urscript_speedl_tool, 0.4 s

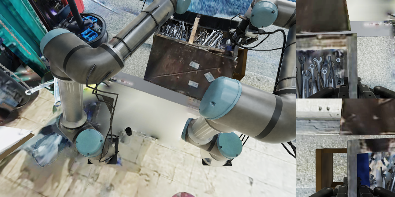R 439 635 621, 0 100 1, -94 0 33, 15. L 62 637 757, 0 100 1, -93 0 36, 15. Camera 977, 0 89 46, 100 0 0

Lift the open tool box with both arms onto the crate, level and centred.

speedl(in_tool([-0.002, -0.060, 0.010, 0.00, 0.00, 0.00]), a=5) # right
rq_move(255) # right
speedl(in_tool([-0.002, -0.059, 0.009, 0.00, 0.00, 0.00]), a=5) # left
rq_move(254) # left
